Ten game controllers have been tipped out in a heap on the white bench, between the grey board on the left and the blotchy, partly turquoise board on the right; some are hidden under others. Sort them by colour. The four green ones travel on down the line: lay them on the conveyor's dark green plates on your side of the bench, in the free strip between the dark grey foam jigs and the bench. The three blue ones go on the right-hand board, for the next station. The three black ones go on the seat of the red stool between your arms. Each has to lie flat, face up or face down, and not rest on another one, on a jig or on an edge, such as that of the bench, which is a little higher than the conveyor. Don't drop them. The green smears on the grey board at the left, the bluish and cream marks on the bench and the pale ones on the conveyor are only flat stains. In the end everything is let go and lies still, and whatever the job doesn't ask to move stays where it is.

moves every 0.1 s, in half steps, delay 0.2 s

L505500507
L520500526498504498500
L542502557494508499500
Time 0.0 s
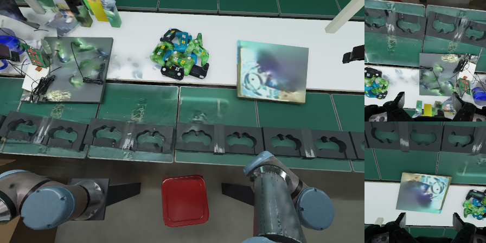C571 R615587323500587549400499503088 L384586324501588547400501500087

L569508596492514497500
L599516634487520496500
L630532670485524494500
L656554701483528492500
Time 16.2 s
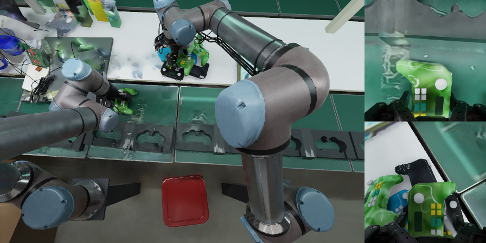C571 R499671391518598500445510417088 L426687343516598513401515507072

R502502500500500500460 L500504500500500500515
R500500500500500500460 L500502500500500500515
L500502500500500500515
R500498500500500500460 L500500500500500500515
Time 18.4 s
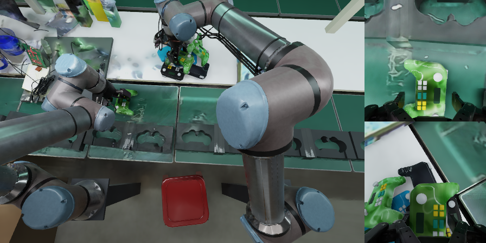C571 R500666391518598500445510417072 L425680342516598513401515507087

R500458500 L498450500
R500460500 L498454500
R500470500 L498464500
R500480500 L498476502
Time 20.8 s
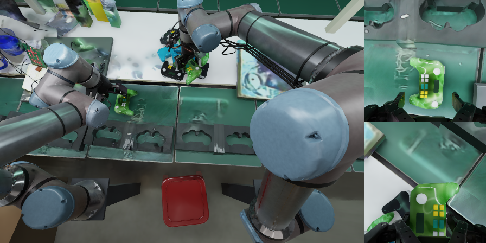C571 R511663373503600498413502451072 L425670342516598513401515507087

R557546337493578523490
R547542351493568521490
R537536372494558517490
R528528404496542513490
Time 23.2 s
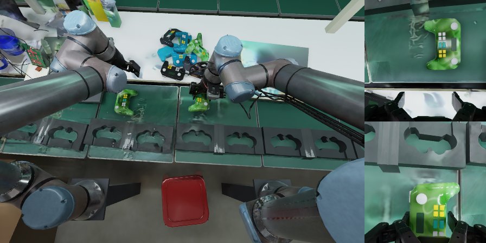C571 R523673339485599497401485506072 L440664369519597513403517517087

L620490718507526495500
L617500712507526495500
L612510705508526497500
L604518694508526497500
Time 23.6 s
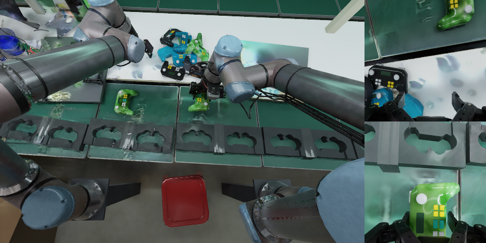C571 R522673339485599497401485506072 L453661392522597513405518526087

L596526679508524497500
L588532662506524497500
L578536643506522497500
L567536624506520497500
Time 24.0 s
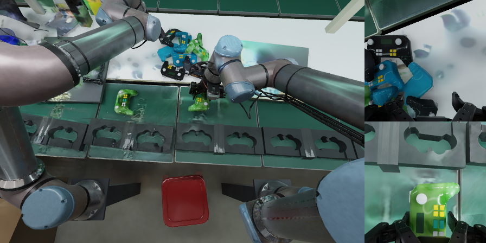C571 R522673339485599497401485506072 L468663419525596513409518538087

L556536605506518497500
L546532587506514497500
L535528568504512497500
L524522547504508497500
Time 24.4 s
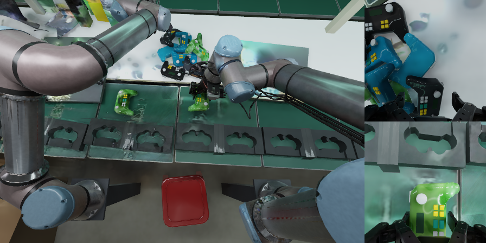C571 R522673339485599497401485506072 L476667433527596513413518545087

L514514530502506498500
L508508517
L503504510
L501502506
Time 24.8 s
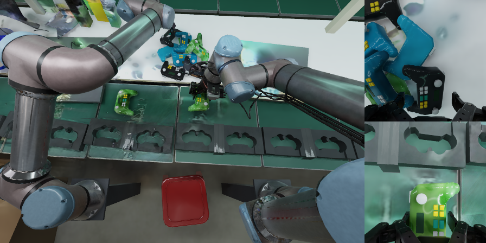C571 R522673339485599497401485506072 L480670441528595513415518550087

hold
hold
hold
hold
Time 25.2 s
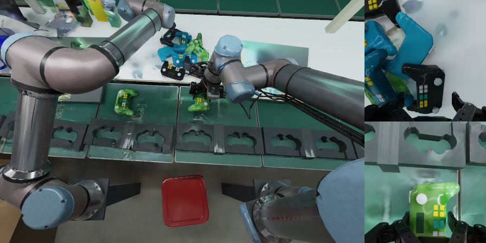C571 R522673339485599497401485506072 L481670442529595513416518550087

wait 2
R498512498 L496496499495498495500
R498524498 L492492497491498491500
R496536499 L488488498488496485500
R494546497 L485486496483496482500
R494540497 L488486498486496484500
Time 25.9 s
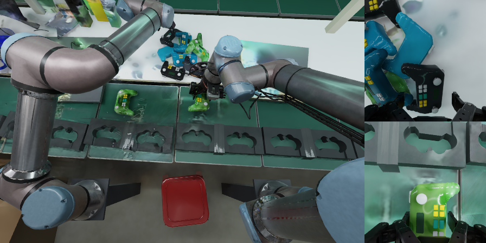C571 R522673339485599497401485506072 L480670442530595512416521550087

R496538499 L496502499490498487500
R496534499 L502516500493498493500
R498532498 L510530501
R498530498 L512538502
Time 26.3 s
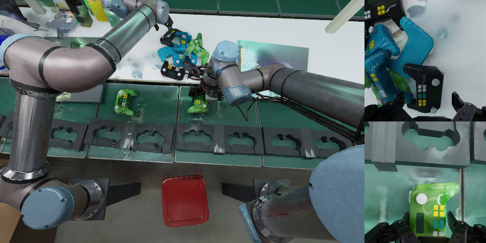C571 R522678339485599497401485506072 L479669441536593507417529547087

R498530498 L517542504
R498530498 L519544504
R498530498 L521544503
R498532498 L522546501
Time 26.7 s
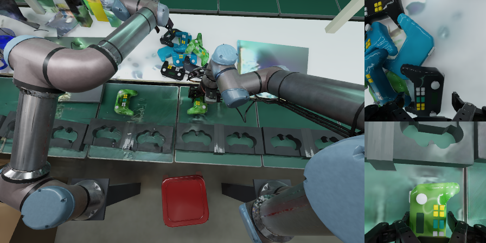C571 R522681339485599497401485506072 L479673442537593506417530546087

R498534498 L523546503
R498530498 L520540501
R500524498 L516530502
R500516498 L512518500
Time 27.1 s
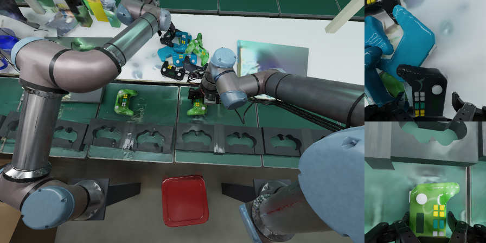C571 R521685339485599497401485506072 L482678442537593506417531546087

R500510498 L508510499
R500506500 L506504499
R500504500500500502517 L504502499502502500460
R500504500500500502517 L504502499502502500460
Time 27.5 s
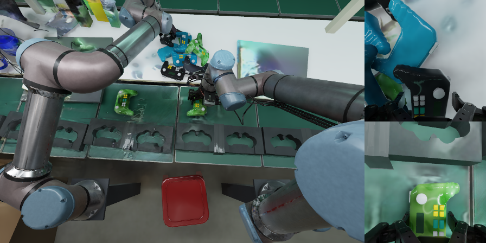C571 R521687339485599497401485506072 L483681442537593506417531546087

R500502500500500502517 L504502499500500500460
R500502500500500500517
R500500500500500500517 L502500498500500500460
L500500498500500500460
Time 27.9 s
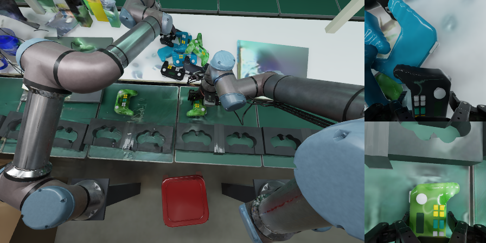C571 R521687339484599498401484506079 L483681442537593506417530547075

L500500498500500500460
L500500498500500500460
hold
hold
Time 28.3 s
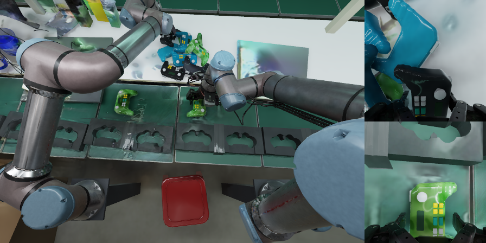C571 R521687339484599498401484506088 L483681442538592507417530547072

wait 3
R500486500 L500490498
R502474502 L500480498
R502464502 L500472498
R504456503 L498462500
R504452503 L499452504
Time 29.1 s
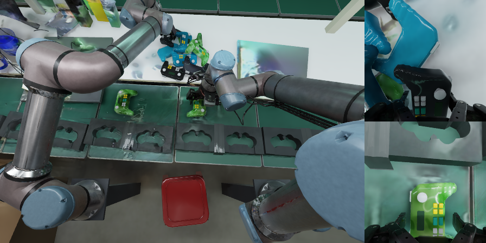C571 R521686338484599497401484506088 L483681442537593506417530547072

R506454503 L499450504
R506454503 L499452504
R504454503 L499452504
R504452501 L499450504
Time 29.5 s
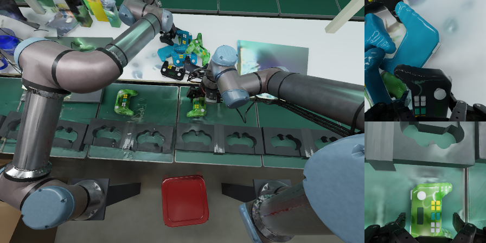C571 R522681338484599497401484506088 L483678442537593506417530547072

R502450502 L499448504
R502450502 L498448502
R502452502 L498450502
R502464502 L498460502
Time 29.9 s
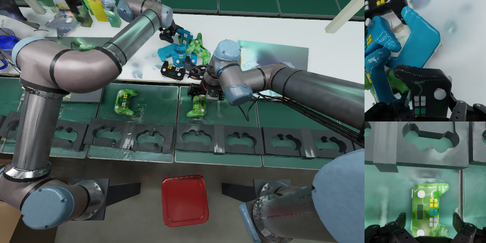C571 R522676338484599497401484506088 L483673442537593506417530547072

R502476502 L498470502
R502486502 L498478502
R502494502 L498482502
R502496502 L499486504
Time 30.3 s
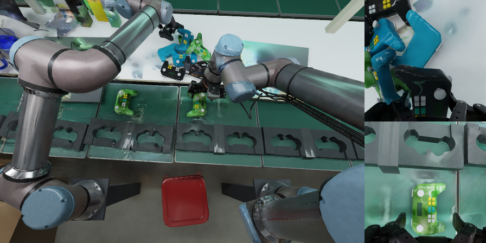C571 R522671338484599497401484506088 L483670442537593506417530547072

R500500502 L499486504
L499488504
L498492502
L498494502
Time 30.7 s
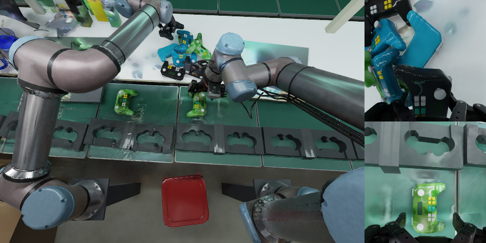C571 R523670339484599497401484506088 L483669442537593506417530547072

hold
hold
hold
hold
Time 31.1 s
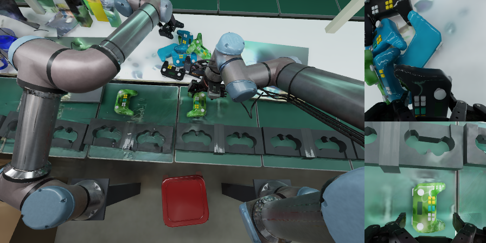C571 R522670339484599498401484506088 L483667442537593507417530547072

L500504498
L500504498
L500504498
hold
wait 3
